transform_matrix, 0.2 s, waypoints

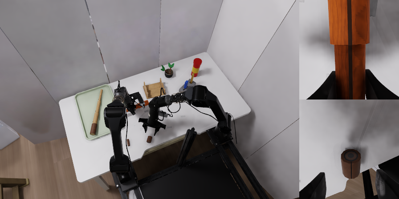R 163 74 60, -29 25 -92, -63 -78 -1, 51. L 366 120 56, 1 -23 -97, -100 -3 0, 27. Camera -333 279 1292, 49 -20 -85, -38 -92 -1
right matrix: 0.719 -0.631 -0.290 0.163 -0.581 -0.776 0.246 0.074 -0.380 -0.008 -0.925 0.060; gripper: 0.051
left matrix: 0.026 -1.000 0.009 0.366 -0.973 -0.027 -0.230 0.120 0.230 -0.002 -0.973 0.056; gripper: 0.027

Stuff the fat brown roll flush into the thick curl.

right matrix: 0.726 -0.623 -0.292 0.162 -0.576 -0.782 0.238 0.074 -0.377 -0.005 -0.926 0.057; gripper: 0.050
left matrix: 0.035 -0.999 0.010 0.369 -0.972 -0.037 -0.230 0.122 0.230 -0.002 -0.973 0.056; gripper: 0.016
